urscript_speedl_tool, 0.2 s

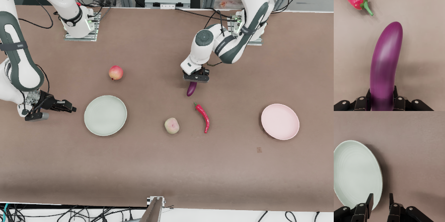R -472 942 324, 49 87 -1, -87 49 3, 30. L 153 988 525, 1 100 1, -99 1 14, 34. Camera 1037, 0 95 32, 100 0 0

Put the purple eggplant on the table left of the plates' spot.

speedl(in_tool([0.001, -0.002, -0.001, 0.00, 0.00, 0.00]), a=5) # right
rq_move(168) # right
speedl(in_tool([-0.002, -0.001, 0.000, 0.00, 0.00, 0.00]), a=5) # left
rq_move(255) # left
